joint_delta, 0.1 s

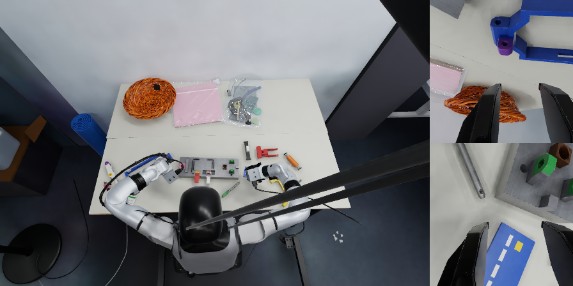R joints -39 -80 46 14 23 -31 59, 270 -187 69, 20 63 -75, 89 21 41, 40. L joints -97 77 -92 -18 28 1 -55, 338 194 119, 54 16 -83, -49 86 -16, 28. Camera -104 -33 1046, 49 -1 -87, -5 -100 -2

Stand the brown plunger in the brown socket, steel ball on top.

R469479505481456558514500 L490561516574442421540499
